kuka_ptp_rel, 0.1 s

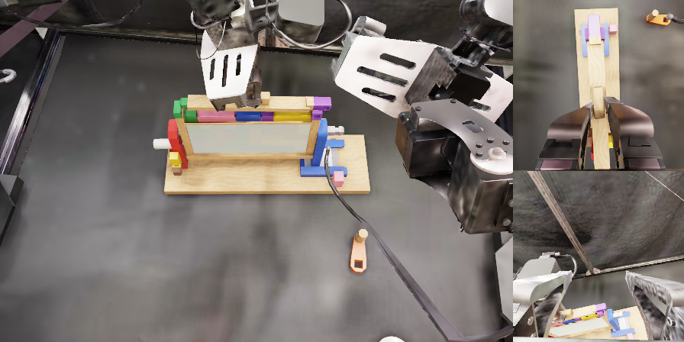R joints 10 -9 15 -67 88 115, 151 -136 353, 90 14 -41, 1 -95 -30, 64. L joints 22 16 -11 -5 69 16, 173 4 207, 1 -27 -96, -100 -7 1, 11. Camera -168 -42 699, 42 5 -90, 11 -99 -1

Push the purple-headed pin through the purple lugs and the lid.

R: GRIP(63.8)
L: PTP_REL {A1 -0.05, A2 -0.07, A3 0.02, A4 0.02, A5 -0.03, A6 -0.07}
L: GRIP(0.0)
